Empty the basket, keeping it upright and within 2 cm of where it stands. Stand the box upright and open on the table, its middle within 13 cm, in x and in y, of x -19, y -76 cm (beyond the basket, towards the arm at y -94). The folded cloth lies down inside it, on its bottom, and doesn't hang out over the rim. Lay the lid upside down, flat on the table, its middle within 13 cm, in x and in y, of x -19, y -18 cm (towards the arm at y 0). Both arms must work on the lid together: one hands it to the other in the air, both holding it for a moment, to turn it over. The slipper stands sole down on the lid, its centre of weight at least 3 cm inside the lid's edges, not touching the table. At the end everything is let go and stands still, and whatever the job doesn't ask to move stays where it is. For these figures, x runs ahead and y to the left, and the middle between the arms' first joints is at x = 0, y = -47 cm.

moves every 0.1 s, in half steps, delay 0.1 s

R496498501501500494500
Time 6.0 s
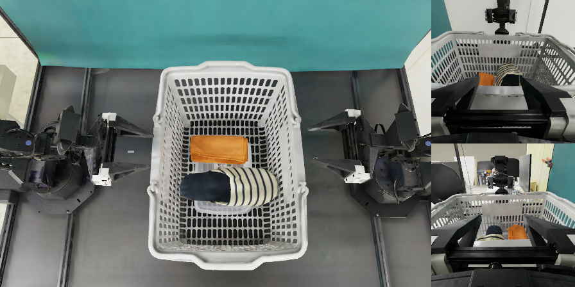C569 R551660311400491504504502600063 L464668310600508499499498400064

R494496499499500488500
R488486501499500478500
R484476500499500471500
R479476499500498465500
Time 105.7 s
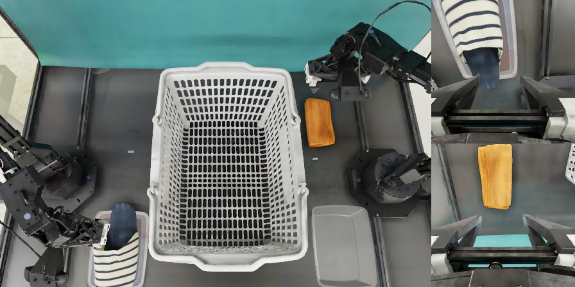C569 R576699364500600495400500501062 L422711272508600500401508514063

R499508496 L507416502497494503500
R499508496 L507408502497494505500
R499508496 L506432501
R499508496 L507432502
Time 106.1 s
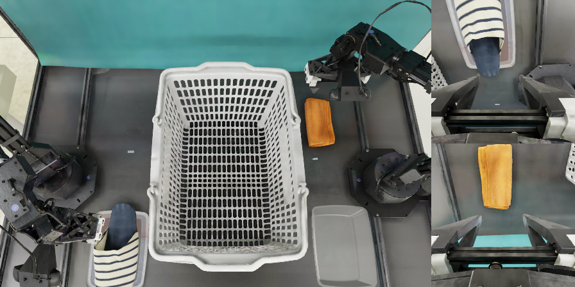C569 R576699364500600495400500501062 L422698272505600500401505511063

R499508496 L505424503499496502500
R499508496 L507410502497496503500
R499506496 L507434502
R499504496 L505440503499496502500
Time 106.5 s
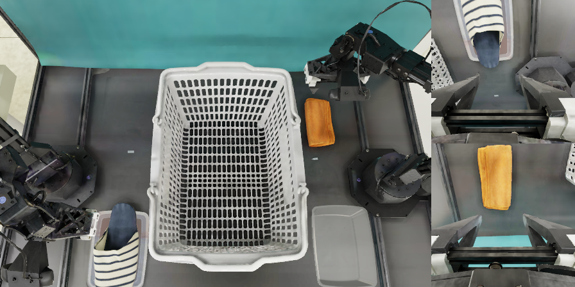C569 R576700363500600494400500501062 L423686273503600500400503509063

L505438503
L504438501499496502500
L506448501
L506458501
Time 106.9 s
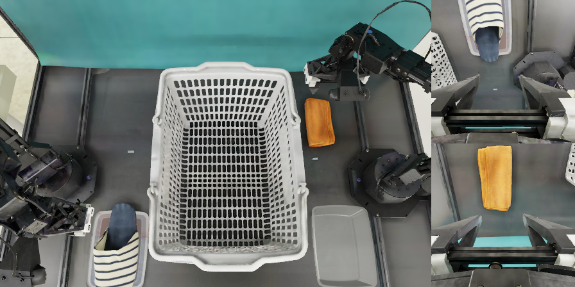C569 R576700363500600493400500501062 L422678274501600501400501508063

L506464501
L504468499498498500500
L504472499
L504474501
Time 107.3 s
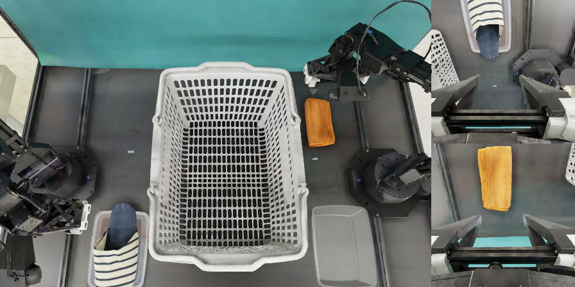C569 R576700363500600493400500501062 L422673274501600501400501507063

L506476501496498501500
L504476499
L504480499
L504484499
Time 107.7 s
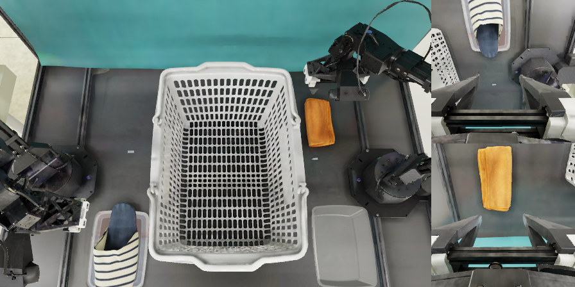C569 R576700363500600493400500501062 L422670275500600500400500506063

L506490499
L506490499
L506492499
L506492499
L506492499
L504492499
L504492499
L504492499
L504492499
L504492499
L504494499
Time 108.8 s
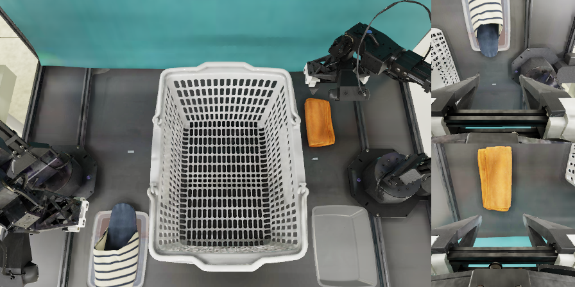C569 R576700363500600493400501501062 L423669275500600500400500506063

L504496499
hold
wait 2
R499518494502500500500
R498538490504500499500
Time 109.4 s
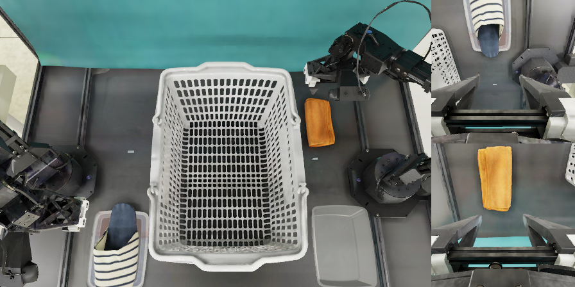C569 R576701363501600493400501502062 L423668275500600499400500506063

R496560483506498499500
R495572479508496500500
R495568479506496501500
R493570481506496501500
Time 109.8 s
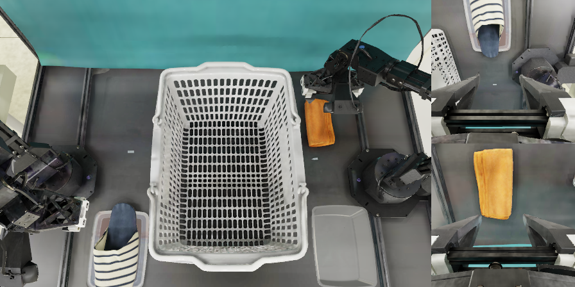C569 R576710360501600496400501501062 L423668275500600499400500506063

R495578481506496499500
R495560487
R496552491
R500554492
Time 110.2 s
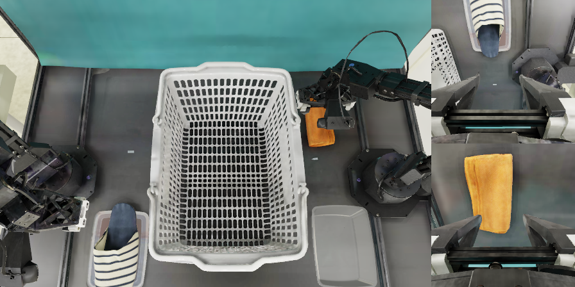C569 R575722358501600499400501500062 L423668275500600499400500506063

R499560494
R499560496
R499558496
R499554496
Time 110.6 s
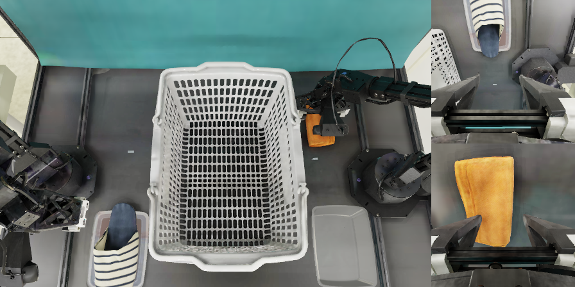C569 R575733357501600500400501500062 L423668275500600499400500506063

R499536496
R501522496
R502518493500498498460
R504516493500498498460
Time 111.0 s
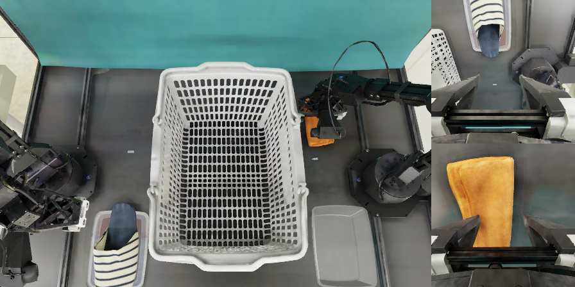C569 R574735358500600501400500500056 L423668275500600499400500506063

R502516491498500499460
R504514491497500497468
R508512490497500497473
R508512490497500497473
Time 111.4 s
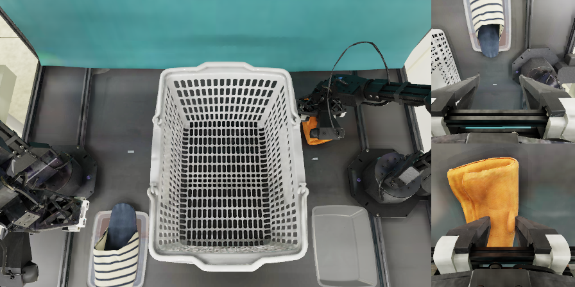C569 R574735358499600502400499500028 L423668275500600499400500506063

R506512490497500497473
R508512490
R508512490
R508492490
R508474490
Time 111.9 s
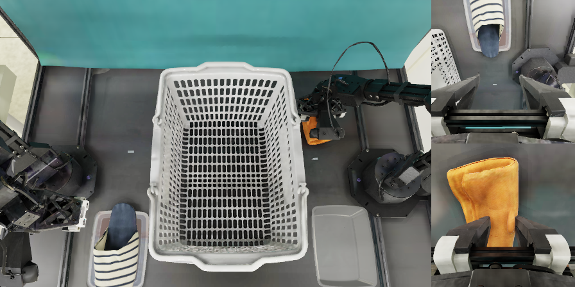C569 R574735358499600502400499500027 L423668275500600499400500506063

R506442490
R501416496
R496398493
R498392484
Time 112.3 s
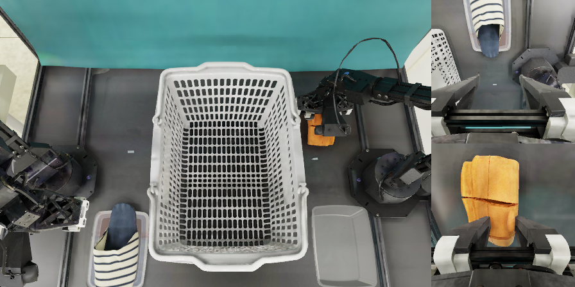C569 R576726356502600500400502500027 L423668275500600499400500506063

R504390464
R508390449
R511398437502500501490
R513408435
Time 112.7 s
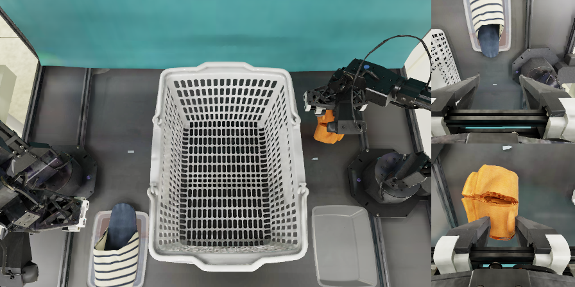C569 R578708349501600500400501501027 L423668275500600499400500506063

R509428446
R506444459
R501468479
R496482493
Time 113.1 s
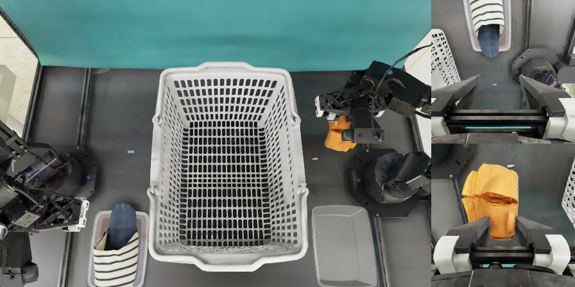C569 R580697340501600501400501502027 L423668275500600499400500506063

R494492501
R494492501
R494494501
R494496501
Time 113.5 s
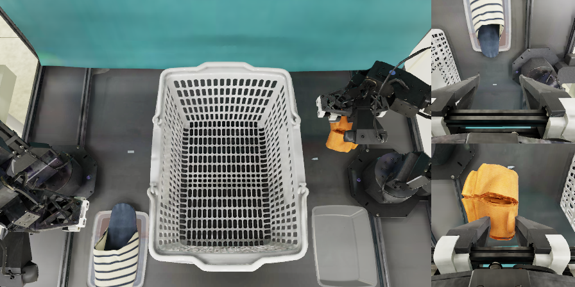C569 R580695339501600501400501501027 L423668275500600499400500506063

R494496501
R497496503
R497498503
R497498503
R496498501
R494498501
R497498503
R494498501
R497498503
R496498501
R497498503
R497498503
R497498503
R497498503
R496498501
R496498501
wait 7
R499500480
R498502459
R501502436
R505506420
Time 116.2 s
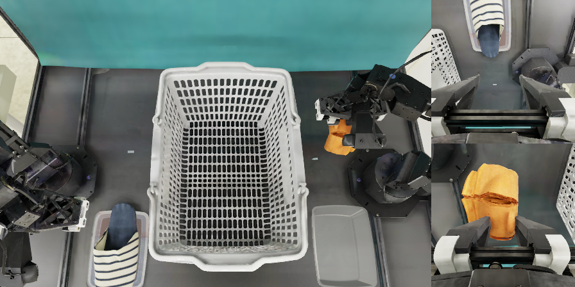C569 R578694334500600502400500502027 L423668275500600499400500506063

R507508420
R510510421
R509510420
R508510416
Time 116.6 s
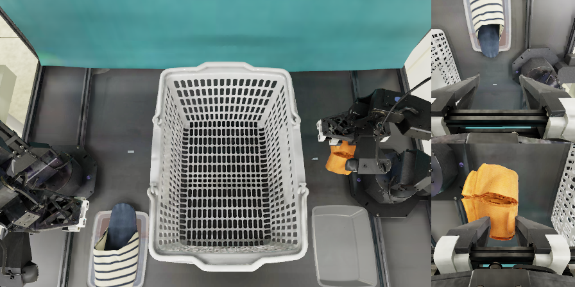C569 R578695322499600502400499502027 L423668275500600499400500506063

R508508440
R509508442
R509510434
R509510418
